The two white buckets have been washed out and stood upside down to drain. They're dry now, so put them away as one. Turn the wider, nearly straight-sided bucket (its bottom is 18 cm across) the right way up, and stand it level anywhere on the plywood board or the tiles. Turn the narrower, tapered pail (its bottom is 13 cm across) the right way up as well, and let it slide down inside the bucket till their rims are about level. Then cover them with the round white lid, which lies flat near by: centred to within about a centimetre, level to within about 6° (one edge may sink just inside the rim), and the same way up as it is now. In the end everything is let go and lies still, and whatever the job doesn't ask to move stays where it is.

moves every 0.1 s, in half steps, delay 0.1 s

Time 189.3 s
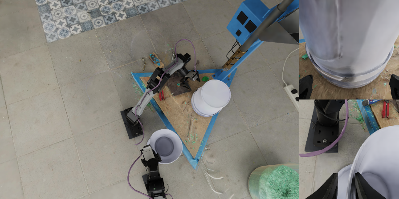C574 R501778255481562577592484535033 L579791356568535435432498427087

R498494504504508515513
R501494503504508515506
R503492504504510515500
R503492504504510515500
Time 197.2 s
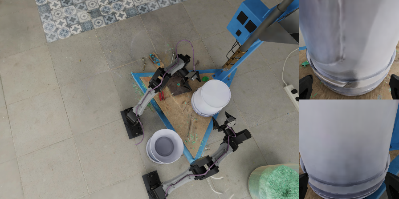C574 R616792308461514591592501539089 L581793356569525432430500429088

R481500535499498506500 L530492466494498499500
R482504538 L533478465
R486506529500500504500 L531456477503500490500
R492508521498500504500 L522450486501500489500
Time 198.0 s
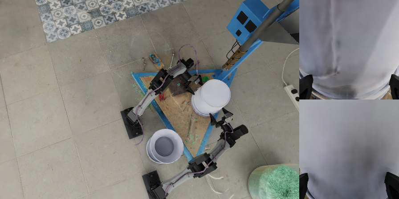C574 R612790314458512590591501542089 L585796350568525431430496429088

R462510501497492505500 L508458453493508492500
R453508482497490505500 L498458435492512494500
R436506462497490507487 L494458406490518493488
R424494450496488509486 L492458383490524493488
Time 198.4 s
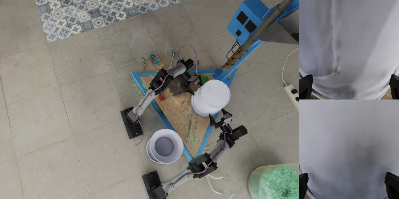C574 R610793311459514590591502541084 L584796348568524430429495430083

R427482462499486506492 L495458386490522493493
R419474470502482505495 L495458378490524493495
R409468472505480504500 L492458369490526493495
R396464463505478504500 L492458356489528490500
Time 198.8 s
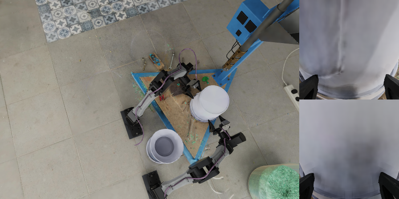C574 R607795300461516591592504539073 L581795339564522426425493434073

R395460456506478505500 L490458346489530490500
R395458451507478503500 L487458340489532490500
R392458452509478504500 L488458341490532488500
R396426467513476504500 L493430359492528485500
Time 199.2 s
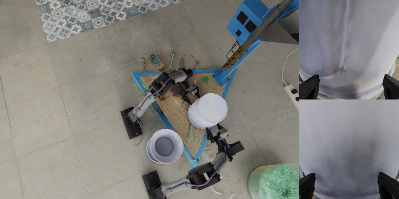C574 R603795286463519591593505536073 L577795326557520421420491440072

R401394483518476504500 L498400377490524480500
R407352508520474505500 L503362402489520481500
R410364525521474508500 L505376416488516483500
R415388537521474508500 L506400423486514489500
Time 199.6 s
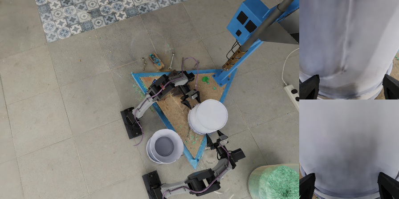C574 R601786279464521591593504536073 L576786320554519418417495444072

R418374540521474512500 L505386425484514492500
R420372541515476529500 L504384424473512509500
R424378543516478528500 L504392424474512507500
R420378541510480538500 L498396421469510518500
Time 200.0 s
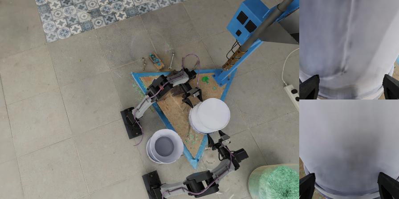C574 R601780278463521591593508536073 L577778320555518418418492444072

R417386538505480549500 L496408422464508529500
R419386538503482557500 L496410422459508538500
R421394539501484563500 L496416422458506542500
R418416536498486568500 L495422424456506545500
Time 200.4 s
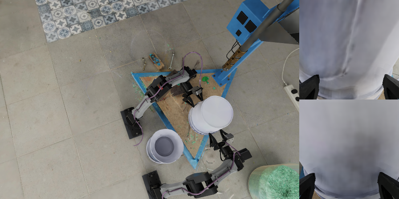C574 R600774278462520590591523534073 L576773319554517418421475443072

R420420537497486570500 L495430424456504545500
R422420538498486568500 L496430425456504545500
R425418539498488568500 L498432426457504543500
R428420538498488568500 L498432426457504543500
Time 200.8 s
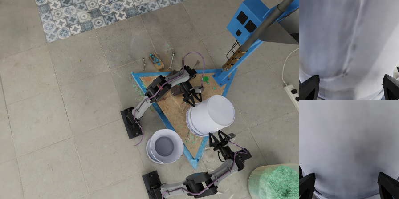C574 R598772277460519590583549526073 L575770318554517417433449446072

R428424538496490567500 L500432427456502545500
R428426538494490568500 L500430427458502546500
R431426537494490566500 L500430427458502544500
R431432537492490563500 L501434429458504544500
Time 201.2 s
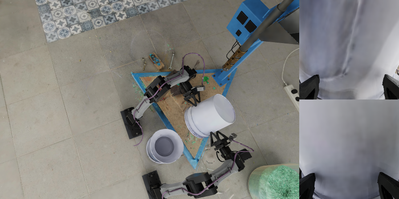C574 R597770277460515590565575516073 L575768318554517418453425453072

R433436537490490562500 L501440429458504544500
R434440535489490564500 L501442429458504544500
R437440534489490564500 L502442432460504545500
R438440532490492562500 L504440433461504543500
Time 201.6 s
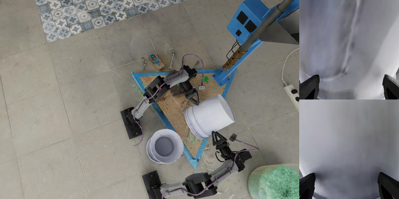C574 R596770277460515591544590504073 L575767318554518418475410464072

R442442532490492562500 L505440436461502543500
R447442532490494562500 L505440436461502543500
R448444530489494559500 L506442438462502542500
R448446528489494559500 L506444438462502542500
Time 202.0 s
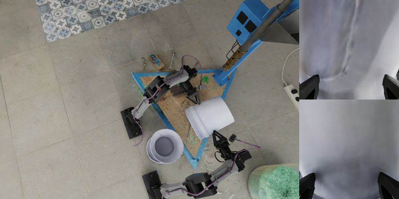C574 R596770276461515591521597493073 L575767318553521418497403474072

R449446527489494559500 L506444441462500542500
R452448526489494559500 L508446442462500542500
R456450523489496559500 L507450444462500542500
R460452523489496559500 L506450443464498542500
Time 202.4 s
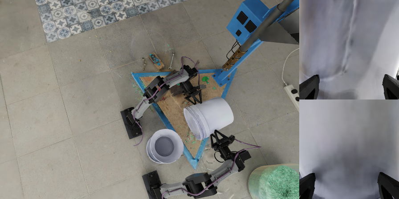C574 R595770276461516591493598480073 L576767318553523418524404488072

R462456524490498562500 L506452443464498542500
R464460523490498562500 L503454444463498544500
R464466523489500564500 L499456442463498544500
R463468522489500564500 L499458442462496546500
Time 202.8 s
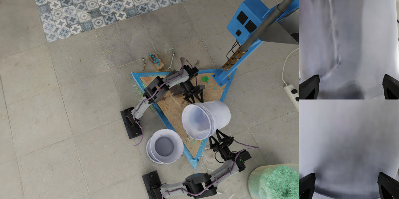C574 R594770275461517591469590470073 L577768319552527419546411501072

R463470522489500564500 L498458441462496546500
R461464521490498562500 L497456438461496548500
R462460519491498560500 L495454437461496548500
R462462519490498562500 L494454435461496548500
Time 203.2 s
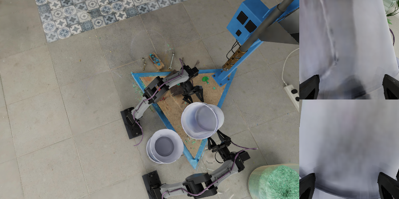C574 R593772274461518590446575462073 L577770319551531420566426513072

R464462520488500561500 L492454434463496549500
R464464520487500563500 L491452431462494551500
R464468520487500563500 L489450430464494551500
R462470519486500565500 L488450428463494553500
